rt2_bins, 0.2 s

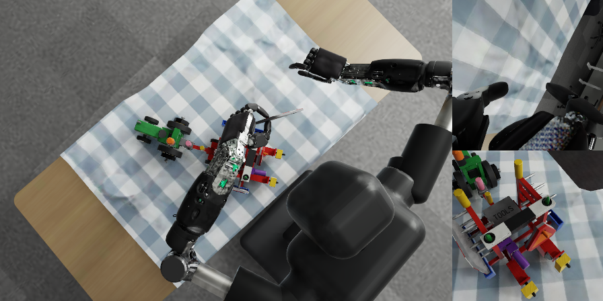R 393 -285 141, 65 32 -69, 54 44 72, 43, tips 16 17 146, -2 83 140, -2 40 81, -17 39 79, -33 39 78. L 334 -75 315, -34 -81 -47, 88 -44 14, 5, tips 3 38 143, 18 69 133, 14 40 79, 28 40 75, 44 41 72. Camera 292 112 1104, 7 -7 -99, -70 -72 0

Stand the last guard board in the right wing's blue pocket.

0 128 128 128 128 128 128 128 128 128 128 128 128 128 128 128 128 128 128 128 128 128 128 137 116 128 155 116 119 255 128 128 128 128 128 128 128 128 128 128 128 128 128 128 128
